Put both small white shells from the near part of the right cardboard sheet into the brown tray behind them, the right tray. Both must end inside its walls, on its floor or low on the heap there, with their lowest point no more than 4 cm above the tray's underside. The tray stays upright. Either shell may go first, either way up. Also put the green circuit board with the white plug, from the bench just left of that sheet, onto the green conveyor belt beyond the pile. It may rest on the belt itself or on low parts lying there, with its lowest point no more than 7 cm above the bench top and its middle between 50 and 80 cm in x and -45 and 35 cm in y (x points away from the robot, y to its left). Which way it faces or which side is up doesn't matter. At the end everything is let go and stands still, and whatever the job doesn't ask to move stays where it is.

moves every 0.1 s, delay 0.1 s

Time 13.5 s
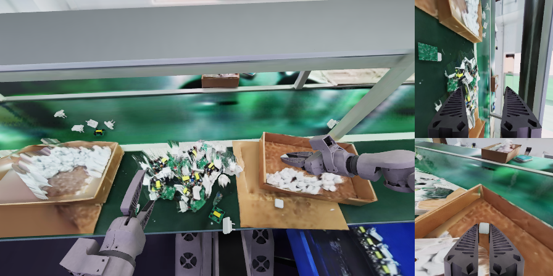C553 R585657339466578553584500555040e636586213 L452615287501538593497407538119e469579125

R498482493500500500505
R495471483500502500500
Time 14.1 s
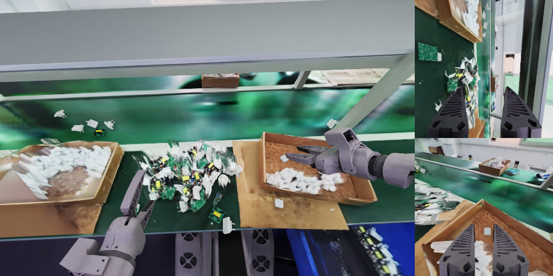C553 R584634331471574561588497546054e639583205 L452615287501538593497407538119e469579125

R478489436503515503500
R477495435504516504500
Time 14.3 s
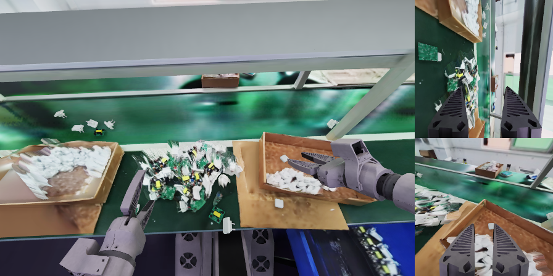C553 R581629320477571566593496536054e636589195 L452615287501538593497407538119e469579125

R477499436506517504500e469521423
R477512439506516505500e460510407
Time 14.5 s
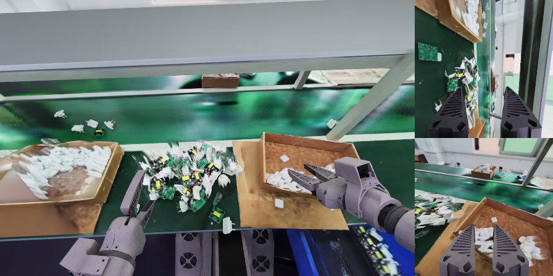C553 R578628308485568572597495525054e629595181 L452615287501538593497407538119e469579125

R478525440505516505500
R482533452503513505500
